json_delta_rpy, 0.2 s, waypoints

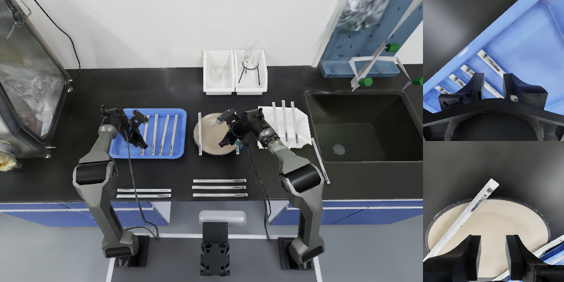R 413 -69 111, 21 26 -94, -66 75 6, 28. L 412 321 75, 9 -10 -99, 63 77 -2, 27. Camera -82 -7 970, 49 2 -87, 1 -100 -1

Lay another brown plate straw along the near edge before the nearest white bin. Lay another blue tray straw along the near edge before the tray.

{"right": {"position": {"x": 40.3, "y": -19.5, "z": 15.0}, "rotation": {"roll": -1.1, "pitch": -0.3, "yaw": -18.1}, "grip": 0.34}, "left": {"position": {"x": 45.0, "y": 0.6, "z": 15.0}, "rotation": {"roll": -0.2, "pitch": -2.4, "yaw": 18.6}, "grip": 0.33}}
